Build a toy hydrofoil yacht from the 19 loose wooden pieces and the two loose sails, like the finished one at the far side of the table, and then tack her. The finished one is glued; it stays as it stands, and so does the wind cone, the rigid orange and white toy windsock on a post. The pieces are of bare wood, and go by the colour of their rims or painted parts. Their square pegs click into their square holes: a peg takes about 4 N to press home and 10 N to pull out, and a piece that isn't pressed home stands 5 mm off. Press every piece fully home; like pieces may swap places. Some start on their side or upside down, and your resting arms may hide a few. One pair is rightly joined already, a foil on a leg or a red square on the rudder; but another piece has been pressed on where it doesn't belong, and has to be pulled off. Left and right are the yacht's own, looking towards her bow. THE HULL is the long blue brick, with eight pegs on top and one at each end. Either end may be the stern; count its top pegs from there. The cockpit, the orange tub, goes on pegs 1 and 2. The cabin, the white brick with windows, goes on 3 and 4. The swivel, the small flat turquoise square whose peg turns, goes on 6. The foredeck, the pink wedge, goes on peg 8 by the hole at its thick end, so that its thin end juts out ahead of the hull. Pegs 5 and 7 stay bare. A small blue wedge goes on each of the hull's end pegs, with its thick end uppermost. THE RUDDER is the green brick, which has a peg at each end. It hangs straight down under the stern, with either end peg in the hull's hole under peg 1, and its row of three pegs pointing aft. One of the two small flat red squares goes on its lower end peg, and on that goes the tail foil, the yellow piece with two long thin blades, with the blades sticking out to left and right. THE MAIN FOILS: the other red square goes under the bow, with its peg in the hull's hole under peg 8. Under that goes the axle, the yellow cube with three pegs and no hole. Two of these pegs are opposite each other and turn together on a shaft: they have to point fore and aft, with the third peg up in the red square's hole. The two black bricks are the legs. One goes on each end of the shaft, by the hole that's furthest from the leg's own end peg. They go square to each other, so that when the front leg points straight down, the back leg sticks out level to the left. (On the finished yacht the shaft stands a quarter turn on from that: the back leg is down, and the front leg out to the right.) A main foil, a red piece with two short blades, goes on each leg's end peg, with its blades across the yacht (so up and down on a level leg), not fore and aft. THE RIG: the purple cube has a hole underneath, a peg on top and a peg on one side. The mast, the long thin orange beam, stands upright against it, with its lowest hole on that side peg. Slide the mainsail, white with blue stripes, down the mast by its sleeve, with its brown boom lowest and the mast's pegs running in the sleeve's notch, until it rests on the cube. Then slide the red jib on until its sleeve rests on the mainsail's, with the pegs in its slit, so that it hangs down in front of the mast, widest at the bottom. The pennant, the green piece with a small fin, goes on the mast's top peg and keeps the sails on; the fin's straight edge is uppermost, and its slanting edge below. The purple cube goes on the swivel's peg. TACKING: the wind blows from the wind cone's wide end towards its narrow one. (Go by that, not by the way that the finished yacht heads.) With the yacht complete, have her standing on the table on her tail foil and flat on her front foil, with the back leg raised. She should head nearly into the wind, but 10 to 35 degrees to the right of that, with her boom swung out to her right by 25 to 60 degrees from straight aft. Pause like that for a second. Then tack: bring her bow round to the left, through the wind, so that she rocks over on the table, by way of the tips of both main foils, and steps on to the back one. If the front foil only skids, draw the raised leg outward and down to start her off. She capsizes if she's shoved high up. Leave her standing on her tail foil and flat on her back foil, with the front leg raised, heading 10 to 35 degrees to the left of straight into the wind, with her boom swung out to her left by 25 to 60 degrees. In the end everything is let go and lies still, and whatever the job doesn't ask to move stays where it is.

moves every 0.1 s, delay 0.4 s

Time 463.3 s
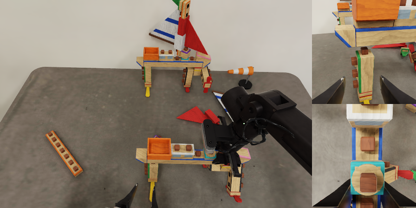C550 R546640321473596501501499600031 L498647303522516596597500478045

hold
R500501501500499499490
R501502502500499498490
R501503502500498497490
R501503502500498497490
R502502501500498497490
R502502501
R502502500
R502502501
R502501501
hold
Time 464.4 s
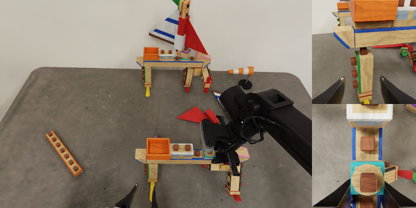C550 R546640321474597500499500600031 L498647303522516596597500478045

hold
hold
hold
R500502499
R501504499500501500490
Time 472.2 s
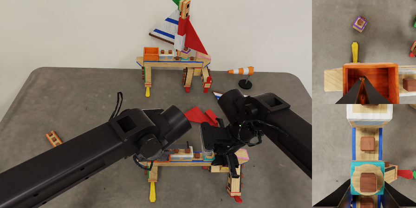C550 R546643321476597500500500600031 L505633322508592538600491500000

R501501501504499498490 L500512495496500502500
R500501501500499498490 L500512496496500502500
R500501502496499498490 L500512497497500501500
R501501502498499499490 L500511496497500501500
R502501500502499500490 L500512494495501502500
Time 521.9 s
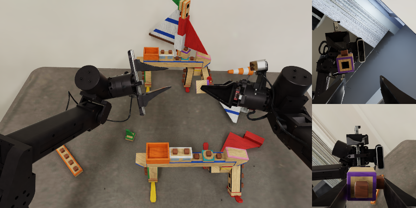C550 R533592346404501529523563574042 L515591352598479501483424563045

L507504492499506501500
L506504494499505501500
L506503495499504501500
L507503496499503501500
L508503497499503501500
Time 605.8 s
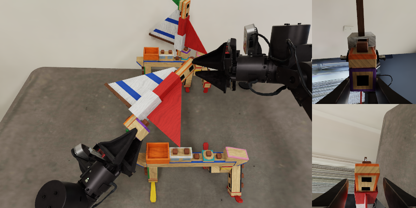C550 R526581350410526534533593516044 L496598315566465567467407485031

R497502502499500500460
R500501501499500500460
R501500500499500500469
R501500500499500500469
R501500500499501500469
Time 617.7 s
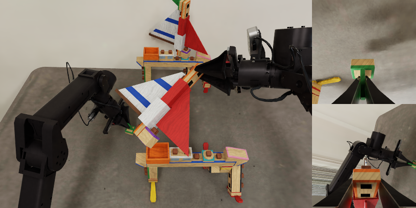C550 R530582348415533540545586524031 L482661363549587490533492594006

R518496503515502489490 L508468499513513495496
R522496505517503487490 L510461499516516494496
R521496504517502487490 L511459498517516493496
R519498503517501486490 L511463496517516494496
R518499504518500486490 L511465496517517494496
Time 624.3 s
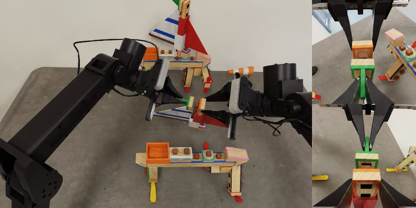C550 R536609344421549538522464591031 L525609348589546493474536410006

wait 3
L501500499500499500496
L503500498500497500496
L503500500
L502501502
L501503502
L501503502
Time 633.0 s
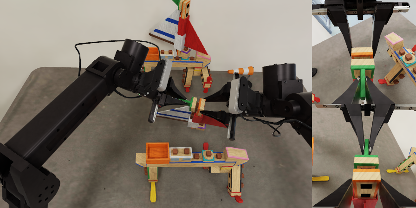C550 R535608344421548537521464591031 L526608346589545494475536410006

R496497496 L498503505
R497497497 L499503504
R497498497 L499503503
R498499498 L500502502
L500501501
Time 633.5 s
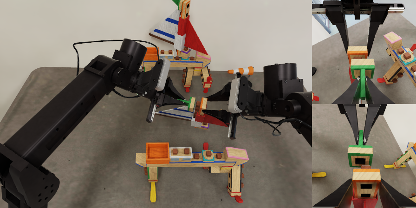C550 R537609345423550540523464590031 L525608346589546494475535410006

hold
hold
hold
L500499500500499500496
L500498501500498501495
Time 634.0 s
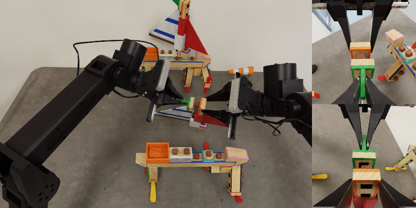C550 R536609345422549539522464591031 L525609347588547495476535410006

L500497500
L500497499
L500498498
L500498498
L500498498
L500498498
hold
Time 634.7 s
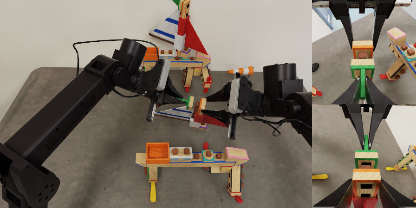C550 R536609345422549539522464591031 L525609348588547496477536409006

hold
hold
hold
L502500499
L504500499
L505500499
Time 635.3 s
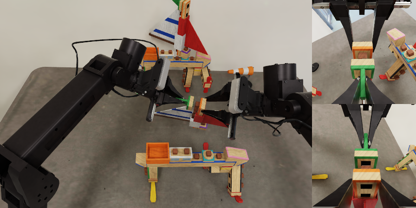C550 R536609345422549539522464591031 L525608347588548496477535409006

L505499499
L505499500
L505500501
L504500501
L503501500
L501501500
L499501500
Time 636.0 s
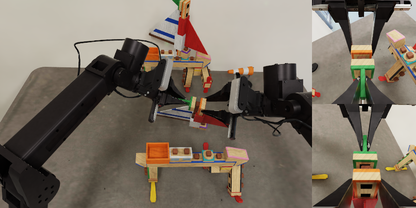C550 R536609345422549539522464591031 L526608347588548497478535409006

L500502500
L501502501
L501501502
L501500502
L501499501
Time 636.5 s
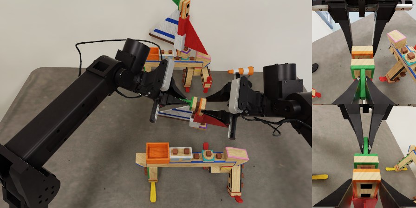C550 R536609345422549538522464591031 L527608347588548497478535409006

L501498500
L500498499
L500498498
L500499497
L500501497
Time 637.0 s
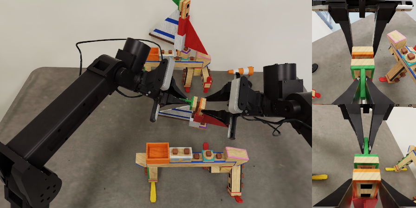C550 R536609345422549539522464590031 L527608347588548496477535409006

L501501499
L502501500
L502500501
L502500501
hold
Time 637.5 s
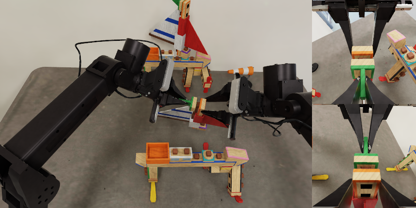C550 R536609344422549538522464591031 L527608346588548497478535409006

hold
hold
hold
hold
R497498499501499501490 L508499495500502499496
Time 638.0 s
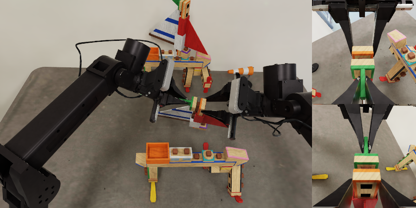C550 R536609345422549539522464591031 L527608347588548497478535409006

R494498498501498501490 L514498491500504498496
R492497497501497502490 L514498489502505495496
R490496495501495503490 L514497486503507492496
R490495495501495503490 L513496487503506493496
R491495495501496503490 L514495487502506495496
R490494495500496504490 L514494486501504497496
R490494494500495504490 L513494486501501499496
R489494494500495504490 L513494486501503498496
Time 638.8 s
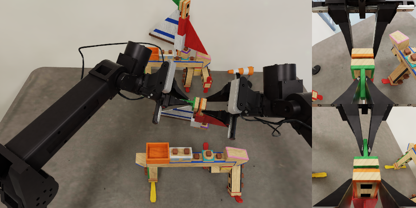C550 R537610345423550540522463590031 L529609347589545499479538410006

R489494494500495504490 L513494487501507496496
R489495494499495505490 L513495487499510496496
R489495493499495505490 L512494486497512497496
R488494492499494505490 L511494485495511500496
R487494492500494505490 L510494484494509502496
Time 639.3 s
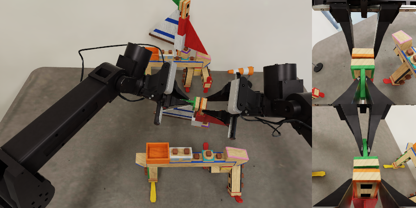C550 R537609345424550541523462590031 L529609347589546501482538409005

R487495492500493504490 L510494483496506501496
R487496492501493504490 L510495483497503501496
R488496493501493503490 L511496485498501499496
R488496494502494503490 L511496485497500497496
R489495494502494503490 L512496486499501494496
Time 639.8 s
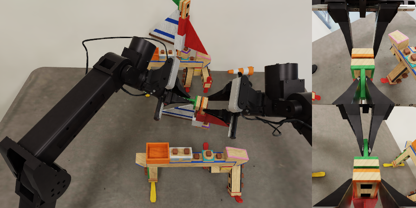C550 R538609346424550541525464590031 L530608347587550495475534409005

R490495495502495503490 L513496487501502491496
R490494495502495503490 L513495487503505491496
R490494495501495503490 L512494488505508491496
R492494496501496503490 L508494491502508495496
R493495496500497503490 L504495493500506498496
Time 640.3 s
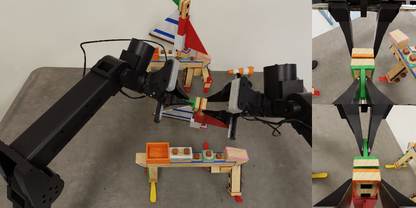C550 R537610345423550540523464590031 L529609347587549500481535408005

R495496496499498503490 L502496494499504500496
R498498497 L499498497498503501496
R500499498498500501490 L498499499498502501496
hold
L496500499
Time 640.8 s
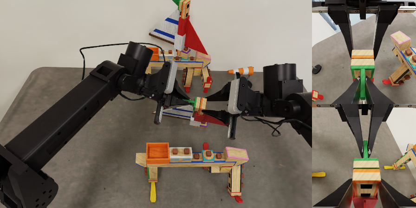C550 R537609345423550540522462590031 L529609347588547499479537410005

L494501500
L494500500
L495501500
R502501501 L496501501
R502501501 L496501501
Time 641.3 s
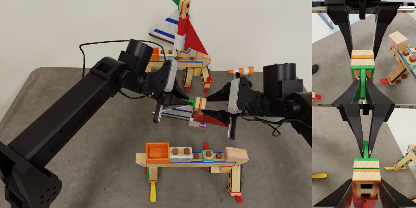C550 R536609345422549539522463590031 L529608346588547497477535409006

R502501501 L496501502
R502501501 L496501502
R502501501 L496501502
R502501501 L497501502
R502501502 L497501502
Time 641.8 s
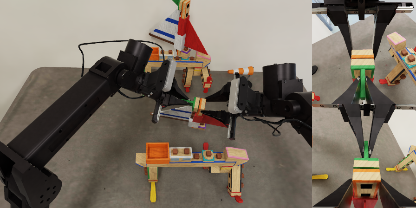C550 R536609344422549538521464591031 L528608346588547496477535409006

R502501502 L497501502
R502501502 L497501502
R503501502 L498501502
R502501502 L498501502
R502500501 L498501502
L498501502
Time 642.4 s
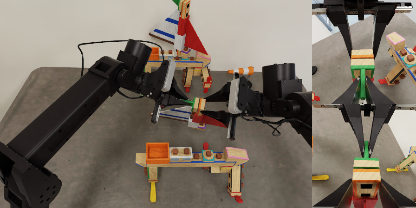C550 R536609344421549537521464591031 L528608346588547495476535410006

L499501502
L499501502
L499501502
L499501502
L499501502
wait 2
L500501501
L501501501
L501501501500499501515
L501501501500499501515
L502500500500499501511
R490497494501496503490 L510496492500503498500
R490496495501496503490 L512495490500504497500
R494497497500497502490 L509496493500503497500
R497499499 L505497496
L502499498
L501499498
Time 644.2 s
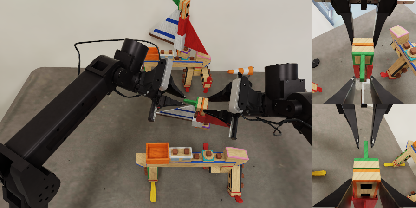C550 R537609345423550540523463590031 L527609347587549498478535409019

hold
hold
hold
hold
hold
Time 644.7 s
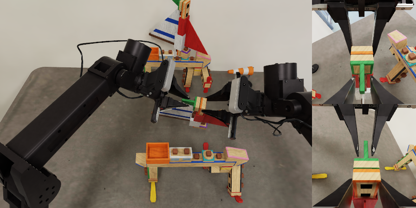C550 R536609345422549539522463590031 L528608347588547497478536409019

L491495500
L481490501
L480477499499500497500
L483467496498500494500
L490468494498501494500
L493468492497501493500
L495468491495501492500
L495464490495501491500
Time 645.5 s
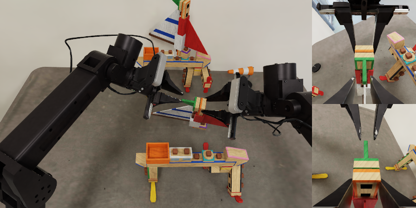C550 R536609345422550539522464591031 L522601346590544497479536409019

L496474493497501494500
L496474491497501494500
L496471488496502494500
L495463485496503492500
L496475489497502494500
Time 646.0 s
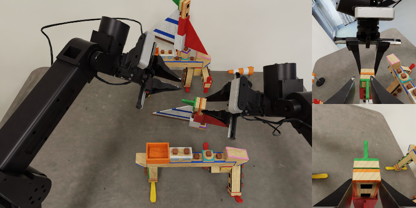C550 R536609345422550539522464591031 L520585342594532493481534408019

L498479488496502495500
L499475485495503495500
L499468479495505494500
L499477484496504495500
L503482481495504497500
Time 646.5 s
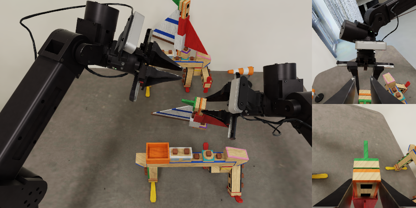C550 R536609345422550539522464591031 L518573337597522488481531407019

L506482477493505497500
L507477471492506497500
L504483480495505497500
L509490480494504499500
L515494476492505501500
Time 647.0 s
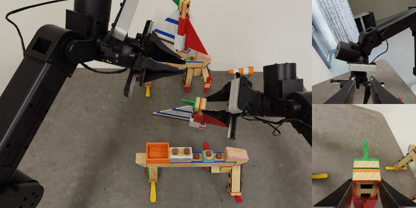C550 R536609345422550539522464591031 L519562328597514479476525406019

L520492469491506501500
L512495481494503501500
L514500484495502502500
L519504480493502503500
L525506472492503504500
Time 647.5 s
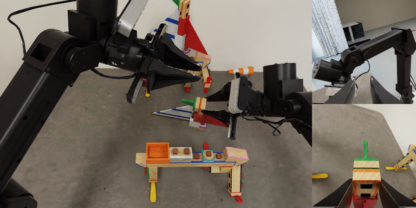C550 R536609345422550539522464591031 L525555312593508465464514408019

L516502484495501502500
L515504486495500502500
L519509482494499503500
L525510474493500503500
L516505485496499502500
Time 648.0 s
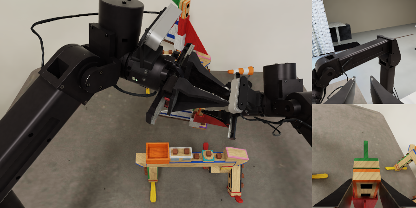C550 R536609345422550539522464591031 L532556302590508458458504409019

L515507486497499502500
L518511482496498503500
L523514475494499503500
L516508486497498501500
R499493499500502500490 L515508487497497501500
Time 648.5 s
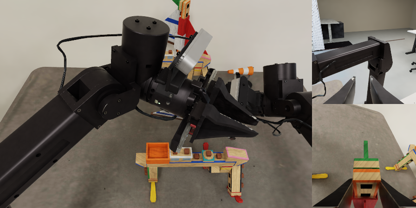C550 R536609345422550539522464591031 L539560292589508456456494410019

R498486497499505499490 L517512482496497502500
R498481496498507498490 L520516475495497502500
R500487498499506498490 L514510486497497501500
R501484496497508498490 L513509487498496500500
R500478493496511498490 L514513483497495500500
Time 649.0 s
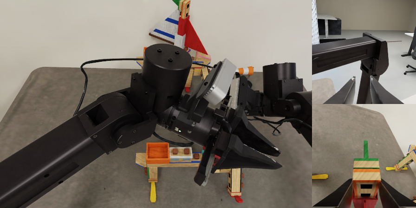C550 R535607344423550539523464591031 L548567281588509454455484412019

R499469490497512498490 L518518475496496501500
R501479494498509499490 L512510486498496500500
R505481493497511499490 L510510487498495500500
R506477489496514499490 L511514483497493499500
R505467485497516500490 L514519475496494500500
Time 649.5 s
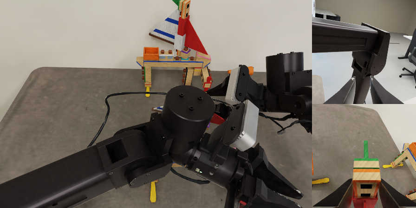C550 R533595340428552546532466588031 L555576267588510454457476413019

R505477490498512500490 L510511486497495499500
R508483492498512500490 L507510487497494498500
R510482490497514501490 L507514484497492498500
R511474485498516502490 L509521476496492499500
R509480490499512501490 L506512487497493499500
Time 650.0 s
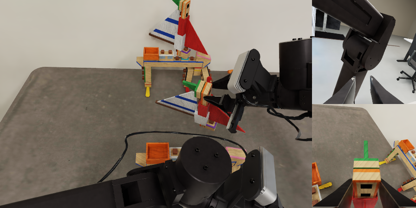C550 R533584335435553554545469584031 L558583257590509457461470413019

R511486493499512501490 L503512490497491497500
R512488493498514502490 L501517488496489496500
R514483490498516503490 L502525481495488497500
R511486493500512502490 L502513491497491497500
R513489494499514503490 L498513498497487495500
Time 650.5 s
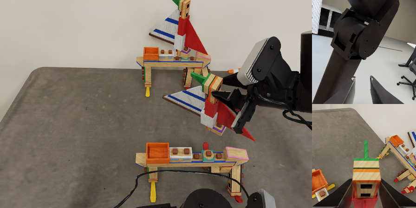C550 R536576329443554561558473577031 L560592249593507464469465412019

R515489494497517504490 L494521500497483494500
R515488494498516504490 L495522499497484496500
R515492497498519504490 L494517510498482495500
R515496499496522504490 L492517521499478494500
R515499503496525505490 L491519530501476494500
